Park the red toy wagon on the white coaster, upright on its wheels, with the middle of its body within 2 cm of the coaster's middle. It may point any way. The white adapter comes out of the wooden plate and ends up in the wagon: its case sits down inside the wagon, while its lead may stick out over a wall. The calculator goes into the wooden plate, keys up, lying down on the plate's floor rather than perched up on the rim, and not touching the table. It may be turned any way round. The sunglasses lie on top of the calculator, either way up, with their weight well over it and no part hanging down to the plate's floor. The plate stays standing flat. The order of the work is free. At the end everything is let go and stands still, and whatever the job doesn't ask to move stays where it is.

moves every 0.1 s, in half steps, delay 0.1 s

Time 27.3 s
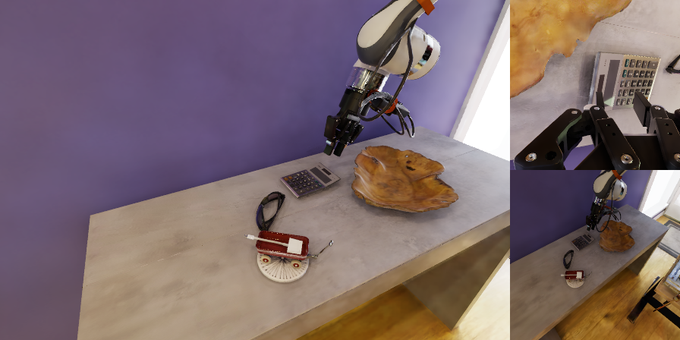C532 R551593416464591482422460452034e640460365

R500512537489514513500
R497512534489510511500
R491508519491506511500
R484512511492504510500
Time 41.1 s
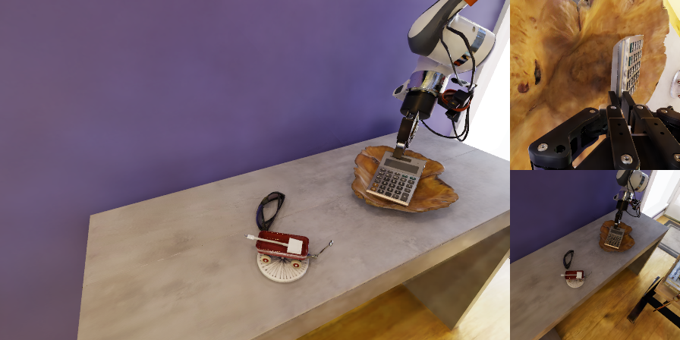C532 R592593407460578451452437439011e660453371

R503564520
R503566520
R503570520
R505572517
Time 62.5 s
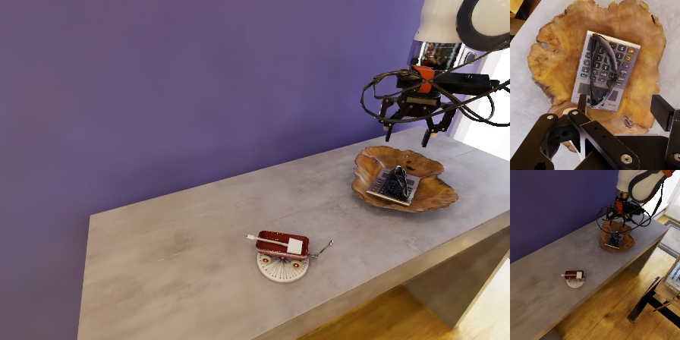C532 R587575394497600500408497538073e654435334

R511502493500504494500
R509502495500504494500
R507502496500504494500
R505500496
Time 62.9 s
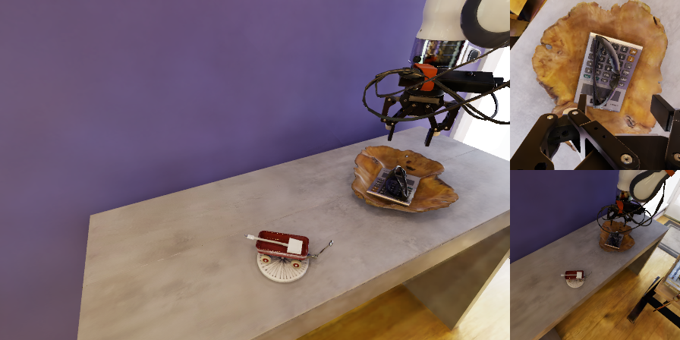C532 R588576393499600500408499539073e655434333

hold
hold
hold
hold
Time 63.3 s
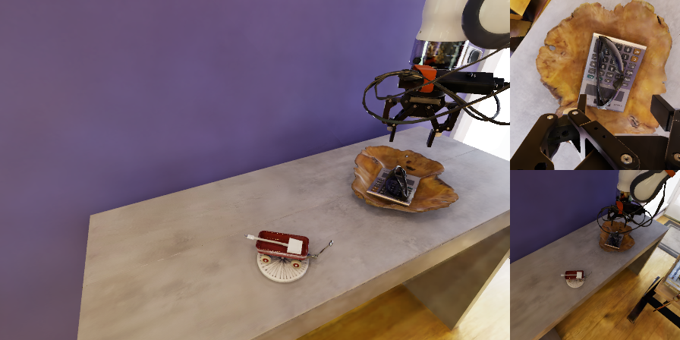C532 R589576393500600500408500540073e655434333

hold
hold
hold
hold
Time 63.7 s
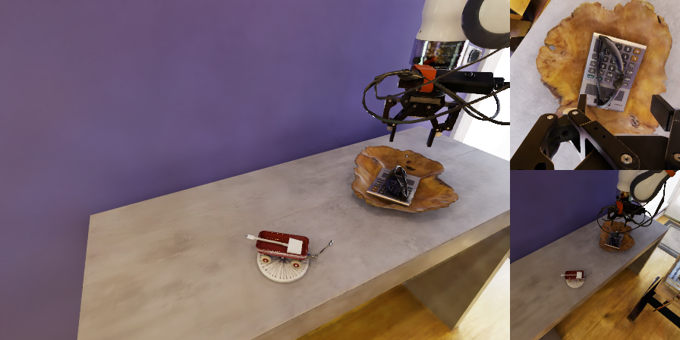C532 R588576393500600500408500540073e655434333

hold
hold
hold
hold
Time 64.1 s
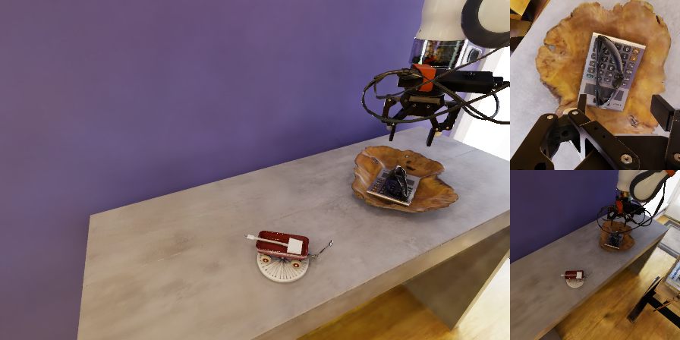C532 R588575393500600500408500540073e655434333

hold
hold
hold
hold
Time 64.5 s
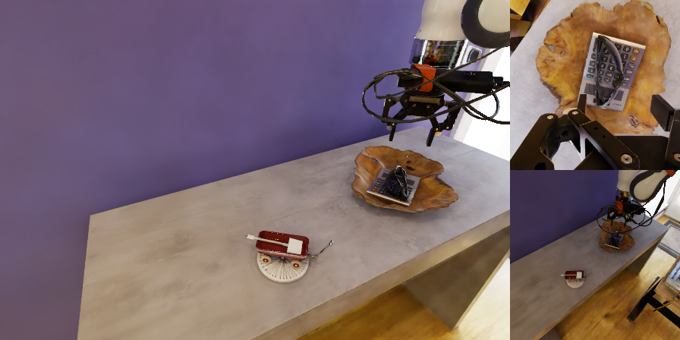C532 R588575393500600500408500540073e655434333

done
